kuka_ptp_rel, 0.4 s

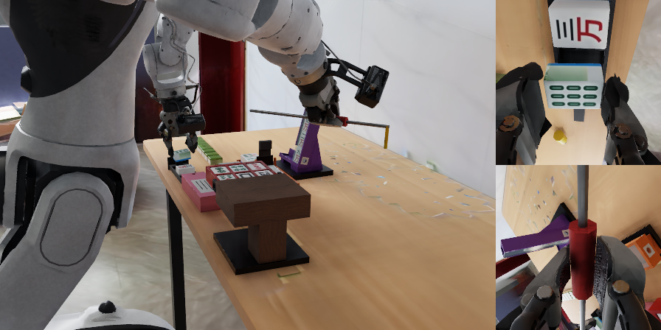R joints -9 -14 -3 -128 87 32 -23, 415 -183 219, 59 37 -72, -57 -45 -69, 18. L joints -28 -85 85 -132 4 29 -5, 202 230 62, 12 -3 -99, -99 -2 -12, 42. Camera -75 -1043 442, 33 89 -31, 94 -34 0

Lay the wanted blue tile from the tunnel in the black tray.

R: PTP_REL {A1 -0.02, A2 0.05, A3 0.01, A4 -0.05, A5 -0.06, A6 0.00, A7 0.02}
R: GRIP(4.7)
L: PTP_REL {A1 1.54, A2 -0.16, A3 -0.17, A4 0.81, A5 -0.38, A6 1.22, A7 -0.35}
L: GRIP(0.0)
